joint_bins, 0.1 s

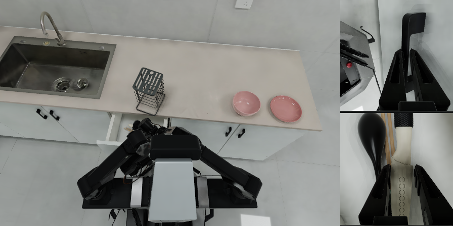R joints 58 173 -116 -3 -4 -8, 352 157 -155, 41 46 -79, 85 -51 14, 27. L joints -59 148 -8 -63 36 -141, 191 206 -127, 56 17 -81, 83 -8 55, 8. Camera -134 22 988, 48 -2 -88, -1 -100 2

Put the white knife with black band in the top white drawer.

128 130 126 128 128 128 0 128 128 128 128 128 128 0
